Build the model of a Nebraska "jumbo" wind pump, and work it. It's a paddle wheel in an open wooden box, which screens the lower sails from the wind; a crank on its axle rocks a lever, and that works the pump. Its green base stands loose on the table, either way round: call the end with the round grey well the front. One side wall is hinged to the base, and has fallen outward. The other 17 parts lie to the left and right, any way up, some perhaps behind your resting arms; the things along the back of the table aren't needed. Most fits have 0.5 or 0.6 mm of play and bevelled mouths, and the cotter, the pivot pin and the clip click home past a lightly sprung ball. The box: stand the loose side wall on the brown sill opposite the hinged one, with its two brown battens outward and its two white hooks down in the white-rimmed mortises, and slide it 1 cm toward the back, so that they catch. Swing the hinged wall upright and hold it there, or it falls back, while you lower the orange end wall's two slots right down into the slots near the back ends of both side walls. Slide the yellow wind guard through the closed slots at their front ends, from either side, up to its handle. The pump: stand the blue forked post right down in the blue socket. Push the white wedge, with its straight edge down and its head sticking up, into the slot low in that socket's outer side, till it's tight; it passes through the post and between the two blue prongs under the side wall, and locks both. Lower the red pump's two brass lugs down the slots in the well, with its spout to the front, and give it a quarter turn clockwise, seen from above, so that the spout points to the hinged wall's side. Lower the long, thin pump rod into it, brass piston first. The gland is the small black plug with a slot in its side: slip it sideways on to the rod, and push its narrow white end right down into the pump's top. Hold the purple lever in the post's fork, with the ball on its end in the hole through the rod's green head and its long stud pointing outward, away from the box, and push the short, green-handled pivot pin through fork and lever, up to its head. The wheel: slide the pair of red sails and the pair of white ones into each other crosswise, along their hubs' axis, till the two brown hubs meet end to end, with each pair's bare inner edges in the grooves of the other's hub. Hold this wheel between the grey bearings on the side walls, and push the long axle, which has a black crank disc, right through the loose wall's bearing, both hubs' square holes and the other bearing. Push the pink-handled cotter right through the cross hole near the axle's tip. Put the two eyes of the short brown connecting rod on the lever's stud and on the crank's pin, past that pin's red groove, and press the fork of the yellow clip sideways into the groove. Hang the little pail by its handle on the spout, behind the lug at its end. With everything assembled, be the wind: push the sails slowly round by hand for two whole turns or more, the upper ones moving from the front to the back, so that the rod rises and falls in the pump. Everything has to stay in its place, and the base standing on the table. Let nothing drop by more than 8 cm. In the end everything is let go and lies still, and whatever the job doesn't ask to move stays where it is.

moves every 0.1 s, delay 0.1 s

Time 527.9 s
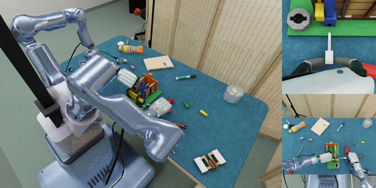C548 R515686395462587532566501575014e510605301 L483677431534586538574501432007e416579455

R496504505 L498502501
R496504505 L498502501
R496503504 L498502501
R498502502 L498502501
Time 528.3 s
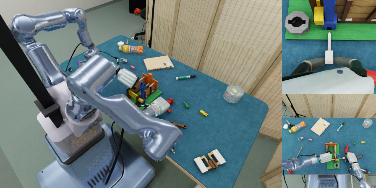C548 R513687396462587532566501575014e509607303 L483677431534586538574501432007e416579455

L498502501
L498502501
L499502501
L498502501
L498502501
L498502501
L498502501
L498502501
L498502501
L499502501
L498502501
L498502501
R497500502 L498502501
R495501504 L498502501
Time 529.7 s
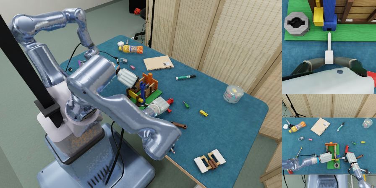C548 R513687397463587532566501575014e509608304 L483677431534586538574501432007e416579455

R493500506 L499502501
R494500506 L498502501
R496499504 L498502501
R495500504 L498502501
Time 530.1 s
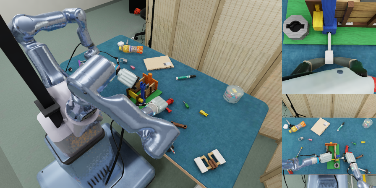C548 R511688398463587532566501575014e508609305 L483677431534586538574501432007e416579455

R494499505 L499502501
R495499505 L498502501
R498499502 L498502501
L498502501
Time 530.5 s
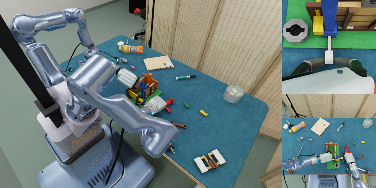C548 R509688400463587532566501575014e508610306 L483677431534586538574501432007e416579455

L499502501
L499502501
L498502501
L498502501
L498502501
L499502501
L499502501
L498502501
L498502501
L498502501
L499502501
R498500502 L499502501
R495501504 L498502501
R493501506 L498502501
R493501507 L499502501
R493501507 L499502501
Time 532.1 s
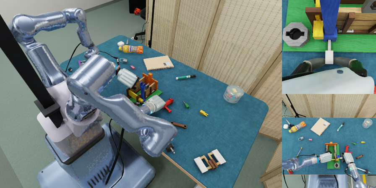C548 R507688401463587532566501575014e507611308 L483677431534586538574501432007e416579455

R493501507 L498502501
R493501506 L498502501
R493501506 L498502501
R495500505 L499502501
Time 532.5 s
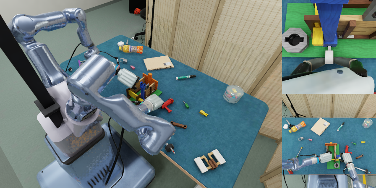C548 R505688403463587532566501575014e506613310 L483677431534586538574501432007e416579455

R495500505 L499502501
R494500506 L498502501
R492500507 L498502501
R491499507 L498502501
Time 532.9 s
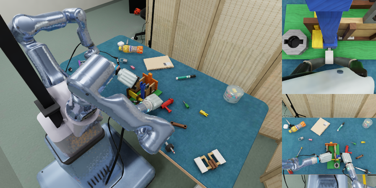C548 R505688404464588532567501574014e506614311 L483677431534586538574501432007e416579455

R493499506 L498502501
R493499505 L498502500
R494499505 L498502500
R494499505 L498502500
R494499505 L498502500
R494499505 L498502500
R494499504 L498502500
R494499504 L498502500
R494498504 L498502500
R494498504 L498502500
R495499504 L498502500
R495499504 L498502500
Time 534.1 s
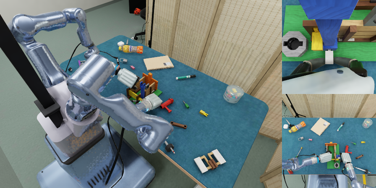C548 R504689405464588532567501575014e506614311 L483677432533586538574501432007e416579455

R495498504 L498502500
R495498503 L498502500
R495498503 L498502500
R495498503 L498502500
R495498503 L498502500
R495498503 L498502500
R495498503 L498502500
R496499503 L498502500
R496499503 L498502500
R496499503 L498502500
R496498503 L498502500
R497499502 L498502500
R499499500500499500490 L498502500
R499499500500499500518 L498502500
R499499501500499500518 L498502500
R499499501500500500514 L498502500
R506502496 L498502500
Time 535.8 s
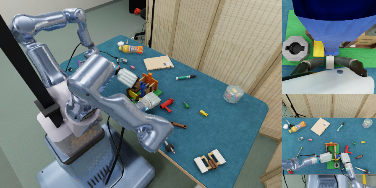C548 R501688406462587532565501576022e506614312 L483677432533586538574501432007e416579455

R508503495 L498502500
R508503495 L498502500
R507503495 L498502500
R507495494 L498502500
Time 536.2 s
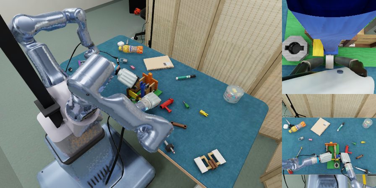C548 R503688405463587531566501575022e506613311 L483677432533586538574501432007e416579455

R509488493 L498502500
R509484494 L498502500
R508484493 L498502500
R505490495 L498502500
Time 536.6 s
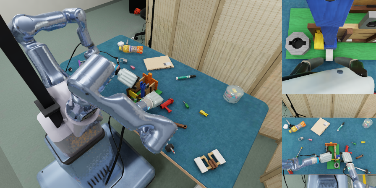C548 R505683403463587531566501575022e508611310 L483677432533586538574501432007e416579455

R503497498 L498502500
L498502500
L498502500
L498502500
L498502500
L498502500
L498502500
L498502500
L498502500
L498502500
L498502500
L498502500
L499501501
L499500501
L499500501500500500520
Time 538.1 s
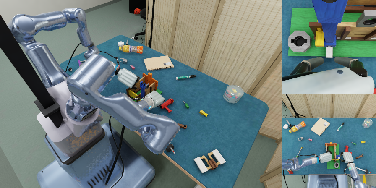C548 R506682403463588531566501575023e509609309 L483677432533586538574501433007e416579455

L499500501501500500520
L499501501501500500513
L502498498500501499505
L502497498
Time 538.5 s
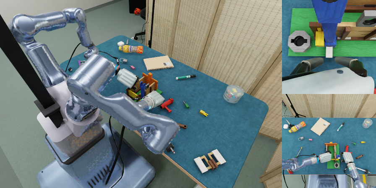C548 R506682403463588531566501575023e509609309 L482677432532586539574502433018e416579455

L502497498
L501498498
L498492496
L496486494
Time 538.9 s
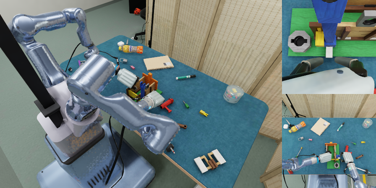C548 R506682403463588531566501575023e509609309 L482676431533586539573502432018e416578455

L496483494
L496482494
L497489497
L500495500
